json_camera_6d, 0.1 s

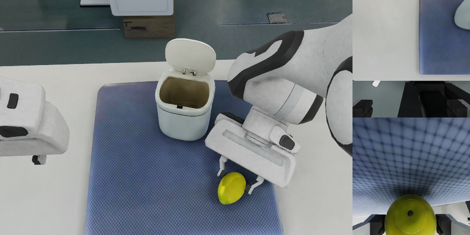R 131 139 848, -45 89 8, 83 45 -31, 53. L -248 60 566, 0 55 84, 100 -4 2, 78. Camera 874, 0 -56 -83
{"right": {"position": [0.131, 0.139, 0.848], "rotation": [0.311, 0.078, 0.947, 0.834, 0.455, -0.311], "gripper": 0.053}, "left": {"position": [-0.248, 0.060, 0.566], "rotation": [-0.042, -0.836, 0.547, 0.999, -0.036, 0.021], "gripper": 0.078}}

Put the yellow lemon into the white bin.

{"right": {"position": [0.132, 0.137, 0.846], "rotation": [0.315, 0.069, 0.946, 0.836, 0.451, -0.312], "gripper": 0.048}, "left": {"position": [-0.248, 0.060, 0.566], "rotation": [-0.042, -0.836, 0.547, 0.999, -0.036, 0.021], "gripper": 0.078}}
